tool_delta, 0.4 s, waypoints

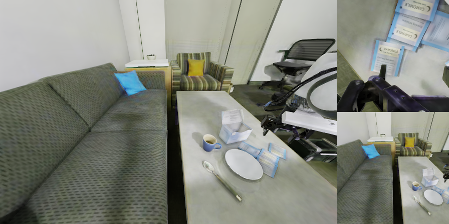R 482 367 339, 4 100 6, -85 0 53, 82. Camera 457, -1 54 84, 100 2 0

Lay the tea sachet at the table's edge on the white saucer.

R483460527500507519494
